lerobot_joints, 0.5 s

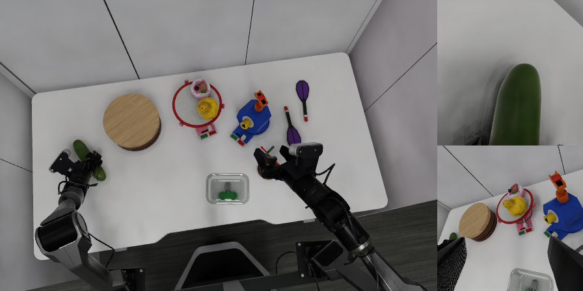R joints 33 58 -58 -7 36 42, 280 -160 358, 77 39 -51, 11 -86 -50, 74. L joints 17 112 -47 42 -15 -66, 410 406 27, 64 4 -77, 50 -79 36, 63. Camera 65 2 1257, 27 -3 -96, -13 -99 0
{"right_j1.pos": 32.8, "right_j2.pos": 57.8, "right_j3.pos": -58.4, "right_j4.pos": -6.7, "right_j5.pos": 36.0, "right_j6.pos": 41.7, "right_grip.pos": 74, "left_j1.pos": 17.3, "left_j2.pos": 111.8, "left_j3.pos": -47.3, "left_j4.pos": 41.6, "left_j5.pos": -15.1, "left_j6.pos": -65.8, "left_grip.pos": 63}

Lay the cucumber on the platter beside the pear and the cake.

{"right_j1.pos": 32.8, "right_j2.pos": 57.8, "right_j3.pos": -58.4, "right_j4.pos": -6.7, "right_j5.pos": 36.0, "right_j6.pos": 41.7, "right_grip.pos": 76, "left_j1.pos": 17.1, "left_j2.pos": 112.0, "left_j3.pos": -47.0, "left_j4.pos": 38.9, "left_j5.pos": -15.8, "left_j6.pos": -63.0, "left_grip.pos": 53}
